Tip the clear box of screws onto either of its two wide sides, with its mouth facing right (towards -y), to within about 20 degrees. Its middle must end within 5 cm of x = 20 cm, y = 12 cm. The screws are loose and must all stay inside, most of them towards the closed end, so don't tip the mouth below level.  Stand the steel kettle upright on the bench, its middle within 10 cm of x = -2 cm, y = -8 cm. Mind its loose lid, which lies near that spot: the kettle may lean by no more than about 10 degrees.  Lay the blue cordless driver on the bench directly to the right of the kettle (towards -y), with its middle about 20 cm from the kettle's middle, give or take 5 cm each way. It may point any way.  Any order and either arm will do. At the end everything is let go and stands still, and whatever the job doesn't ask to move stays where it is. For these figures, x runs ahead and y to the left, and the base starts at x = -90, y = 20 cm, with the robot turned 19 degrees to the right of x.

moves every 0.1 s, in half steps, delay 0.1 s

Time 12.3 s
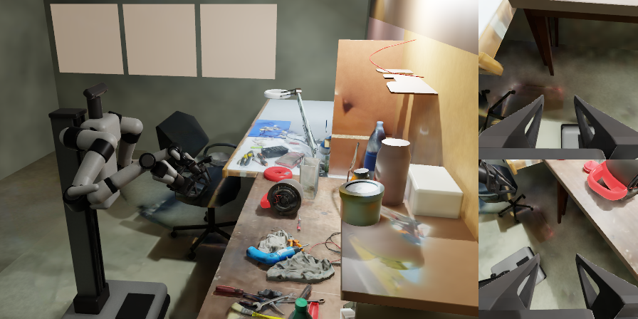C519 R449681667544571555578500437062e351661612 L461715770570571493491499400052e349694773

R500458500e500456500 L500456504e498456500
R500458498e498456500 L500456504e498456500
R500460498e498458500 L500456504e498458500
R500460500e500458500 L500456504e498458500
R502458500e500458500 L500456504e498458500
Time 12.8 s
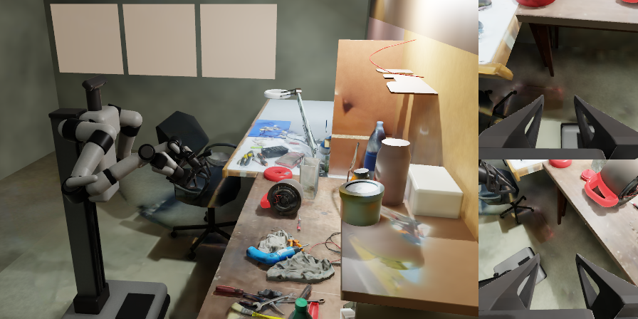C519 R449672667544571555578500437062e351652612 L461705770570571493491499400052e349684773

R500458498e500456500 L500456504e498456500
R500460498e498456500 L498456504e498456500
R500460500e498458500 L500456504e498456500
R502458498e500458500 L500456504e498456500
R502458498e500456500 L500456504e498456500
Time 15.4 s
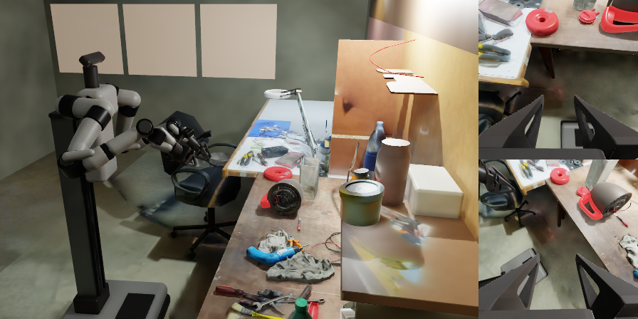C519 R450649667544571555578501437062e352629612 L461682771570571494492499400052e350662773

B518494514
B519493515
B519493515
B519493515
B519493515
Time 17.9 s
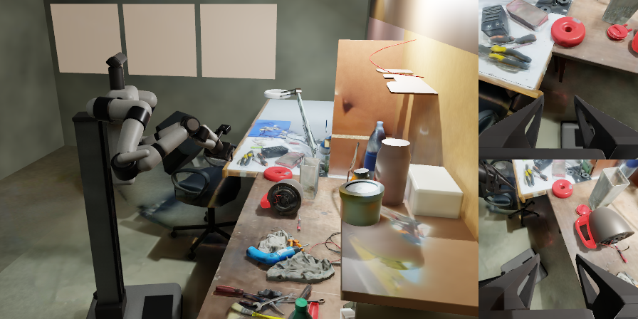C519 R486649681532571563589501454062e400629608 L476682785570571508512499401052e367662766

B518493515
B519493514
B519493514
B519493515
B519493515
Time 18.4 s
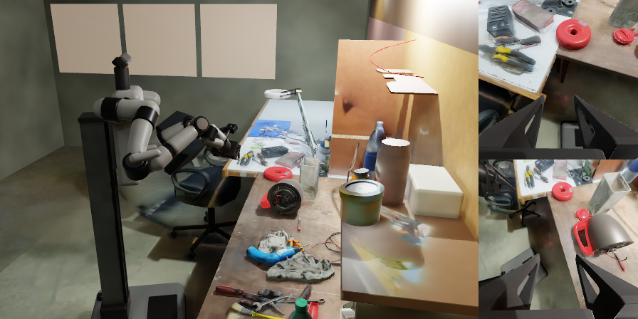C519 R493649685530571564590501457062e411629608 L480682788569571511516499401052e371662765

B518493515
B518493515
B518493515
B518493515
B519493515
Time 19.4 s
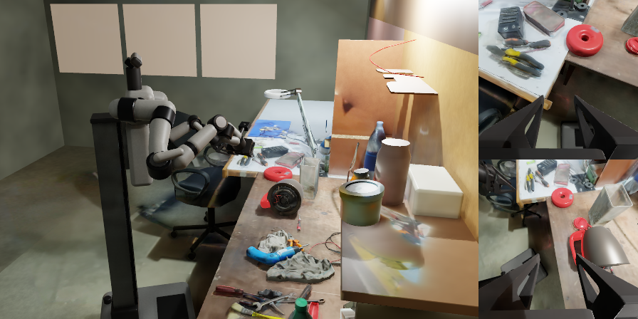C519 R507649693524571566594501465062e431629610 L485682795568571516524499403052e379662763

B518493515
B518493515
B518493515
B519493514
B519493515
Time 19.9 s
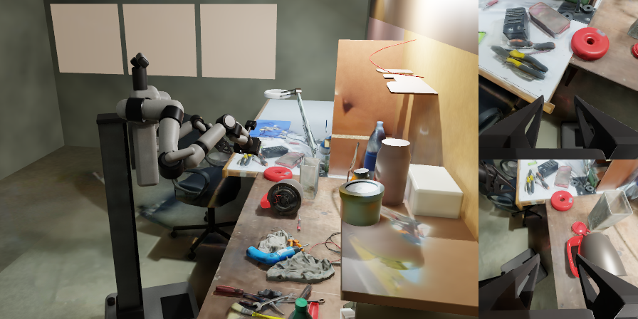C519 R513649697522571567595501468062e440629611 L487682798567571519527499404052e382662762

B519493515
B519493515
B519493515
B519494515
B519494515
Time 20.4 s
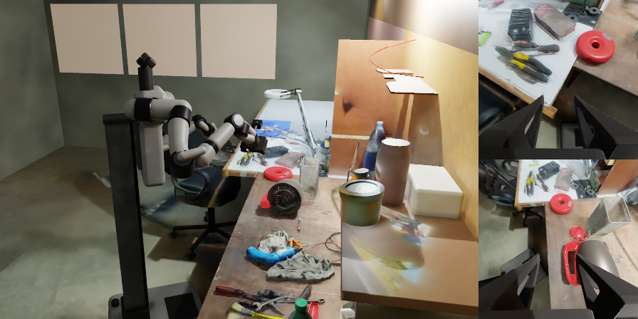C519 R520649702519571568596501472062e451629613 L490682802567571522532499405052e386662761

B519494515
B519494515
B519494515
B519494515
B519494515
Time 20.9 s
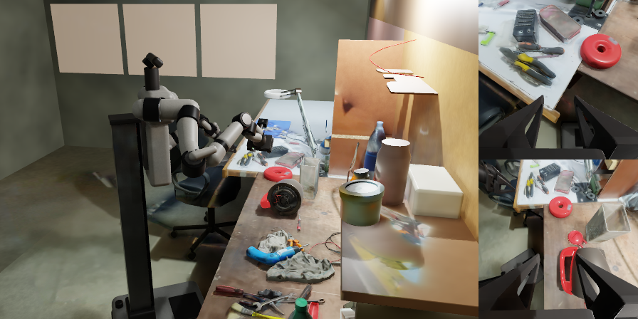C519 R525649706517571569597501476062e460629615 L492682805566571524535499406052e390662761

B519495515
B519495515
B519495514
B519494514
B519494515
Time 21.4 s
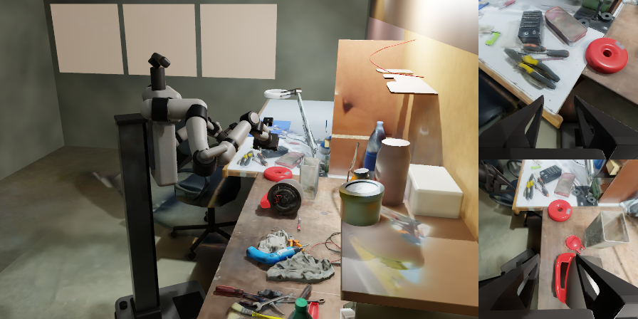C519 R531649712514571569598501480062e469629618 L494682809565571527539499408052e394662760

B519494515
B519494515
B519494515
B519494515
B519494515
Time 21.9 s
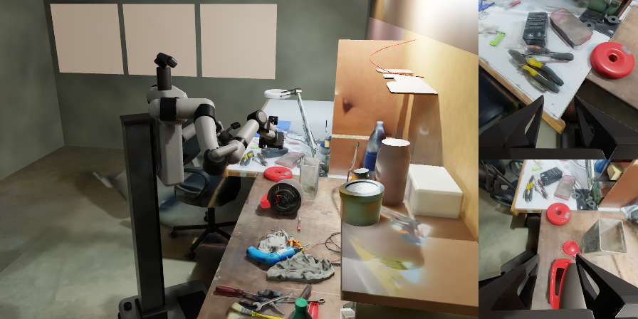C519 R537649717511571570599501484062e479629621 L495682813564571529542499409052e398662760

B519494515
B519494515
B519495515
B519495515
B519495515
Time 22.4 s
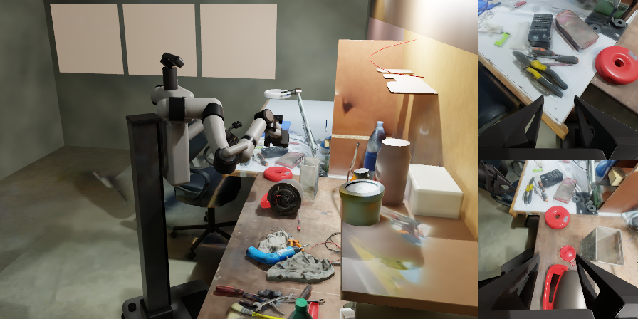C519 R542649723508571570599501488062e488629624 L497682817562571532546499411052e401662760

B519494515
B519494515
B519494515
B519494515
B519494514
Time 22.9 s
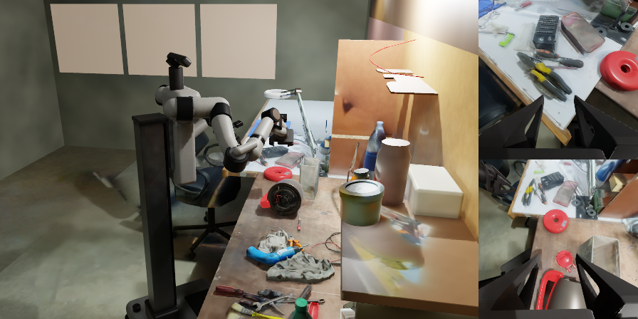C519 R548649729505571571600501492062e498629628 L499682821561571535550499413052e406662760

B519494514
B519494515
B519494515
B519494515
B519494515
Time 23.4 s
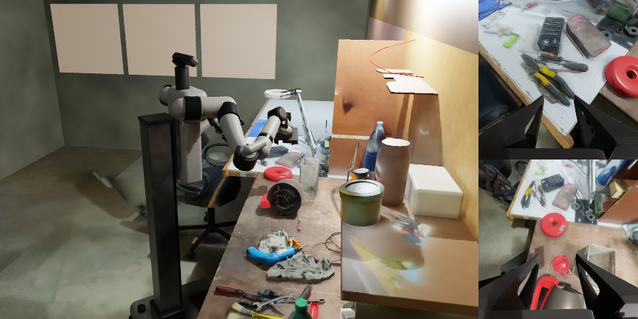C519 R553649735502571571600501496062e507629632 L500682825559571537553499415052e409662761

B519494515
B519494515
B519494515
B519494515
B519494515
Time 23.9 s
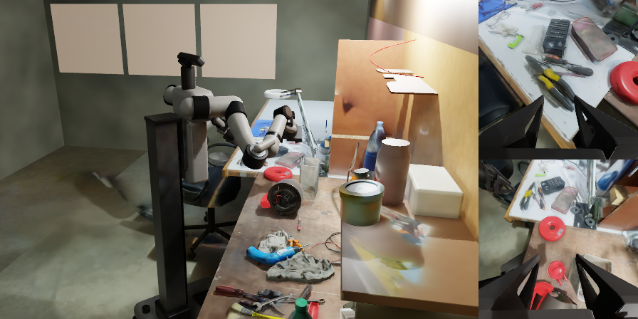C519 R557649741500571571600501500062e515629636 L501682829558571539556499417052e413662761

B519494515
B519494515
B519494515
B519494515
B519493515
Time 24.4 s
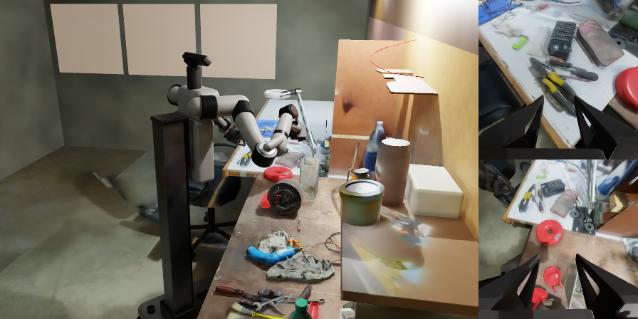C519 R562649748496571571600501504062e525629641 L502682833556571542560499420052e417662761

B519493515
B519493515
B519494515
B519494515
B519494515
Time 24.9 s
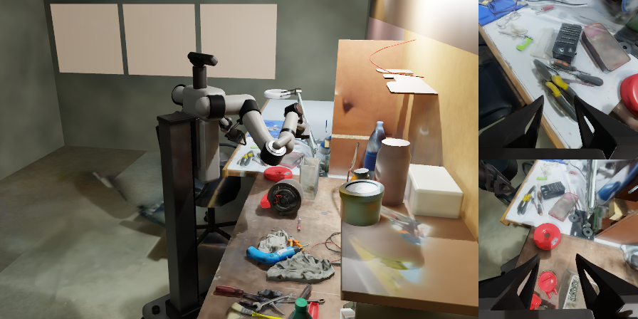C519 R566649753494571571600501508062e533629646 L503682837555571544563499422052e421662762

B514495510
B510497505
B505498502
hold
hold
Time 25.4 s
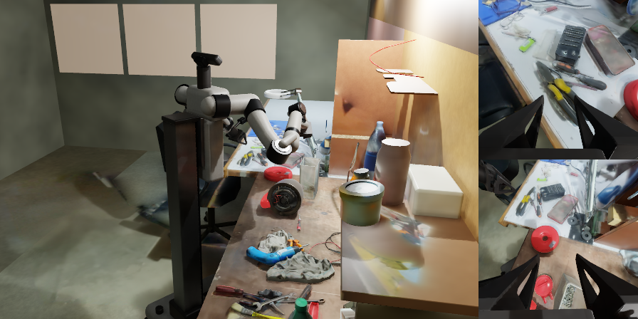C519 R569649757492571570599501510062e539628649 L504682839554571545565499424052e423662763

hold
R500498497494498498500
R501498493488496495500
R501498483475488489500
R504498474463484482500
R507494470457482479500e550364509
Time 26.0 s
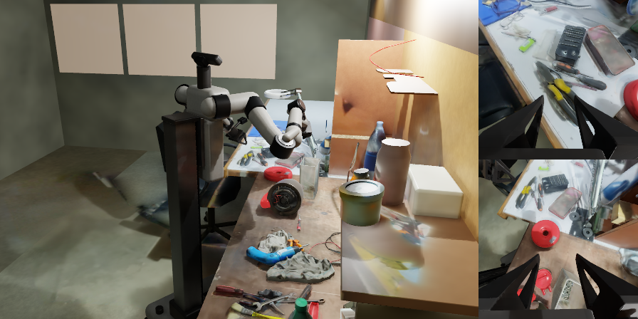C519 R568650756492579561599498516062e542621650 L504682839554571545565499424052e423662763

R511490468456482478500e541360519
R518484466455482475494
R517478470457480474494
R515478473458480475500
R511478478458480478500
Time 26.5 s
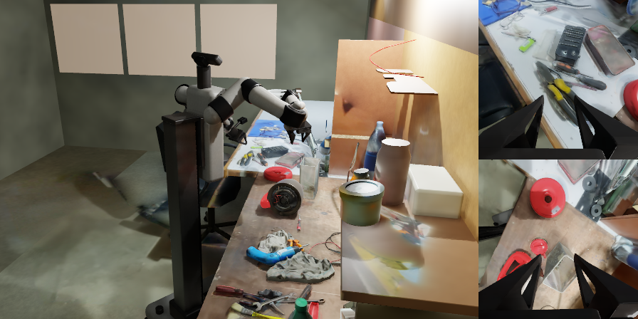C519 R568652746499597523593492537055e550593655 L504682839554571545565499424052e423662763

R510478479458480478500e499414551
R510478479460478476500e494418550
R511476478463474476500
R510480479464472477500
R506490471463470479494
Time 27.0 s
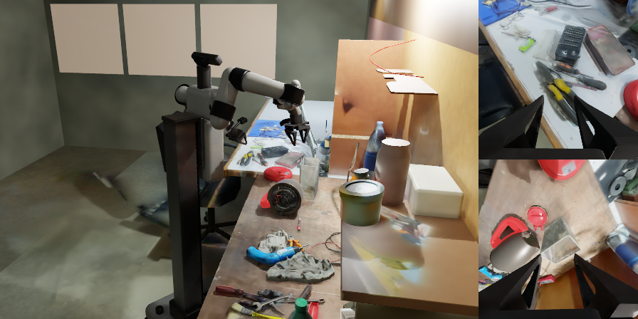C519 R570651738517598487582494557055e549576666 L504682839554571545565499424052e423662763

R504494467466466479494
R506498458471460481494
R506504450476458485500e469450484
R505512441486454491500e462456452
R509510442497452495500
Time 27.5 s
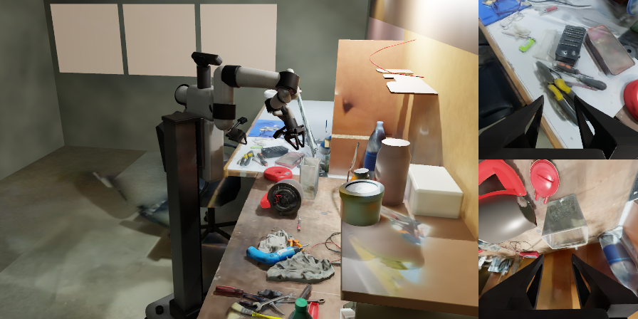C519 R570654727538588472556502583047e544566666 L504682839554571545565499424052e423662763

R510508448501460496500
R506512450500468497500
R505504470501478498495
R504500480501488498495
R504496493501494498500
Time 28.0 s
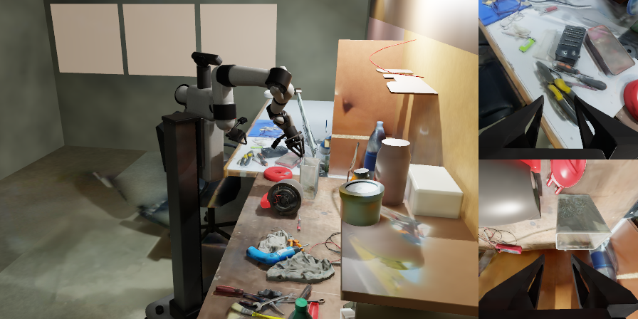C519 R572657716547587485529500596042e535561652 L504682839554571545565499424052e423662763

R498500496
hold
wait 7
R503504500
R507512498
R516532493
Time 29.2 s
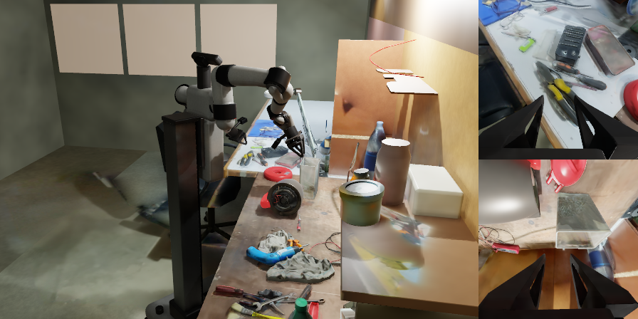C519 R572657716548587487528499596042e535562652 L504682839554571545565499424052e423662763

R526548485497504500500
R529560485497506500495
R529560490500506500495
R526554491
R524542494
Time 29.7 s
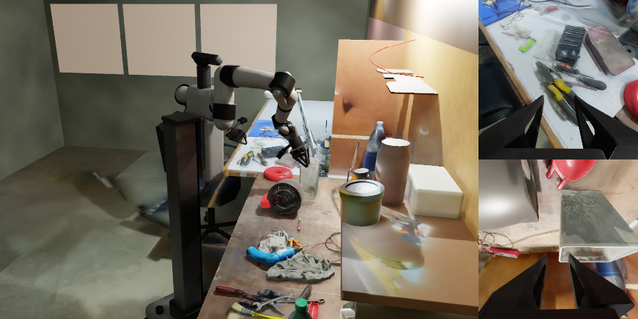C519 R578671712547587484530501595037e540567655 L504682839554571545565499424052e423662763

R517528499
R514518502
R509508505
R507504504
R506500502500502500463
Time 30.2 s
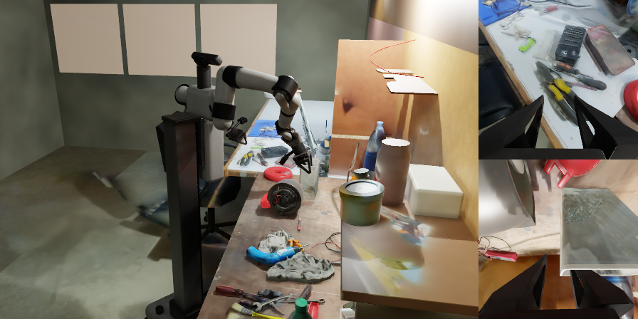C519 R580675711547587484530501595037e542570657 L504682839554571545565499424052e423662763

R506500502500504500463
R505498504500502500478
hold
hold
hold
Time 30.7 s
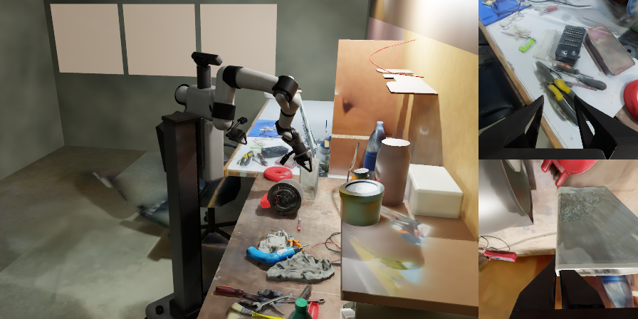C519 R581675712547587485530500595004e542570657 L504682839554571545565499424052e423662763

R500490500
R500480500
R501458498
R502438501
R507438504
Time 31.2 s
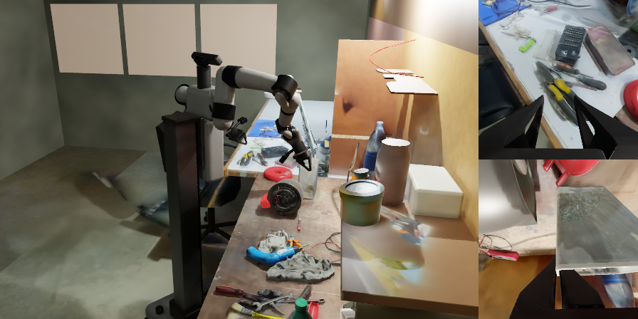C519 R580672711545588483531503595004e541568656 L504682839554571545565499424052e423662763

R512450505502502494497
R509470505
R505480507
R505484507
R505486507
